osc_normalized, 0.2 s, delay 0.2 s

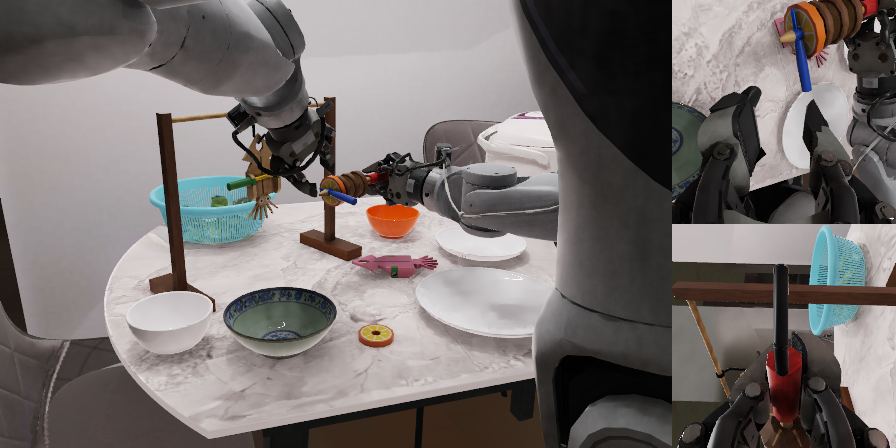R 497 -121 173, 100 5 0, 0 -4 -100, 7. L 415 62 215, 28 -60 -75, -23 -80 56, 29. Camera -193 560 407, 71 -63 -32, -66 -75 0

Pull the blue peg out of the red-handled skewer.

[-0.011, -0.011, -0.009, 0.074, -0.006, -0.003, 1.00, -0.004, -0.031, 0.014, -0.012, 0.030, 0.062, 0.51]
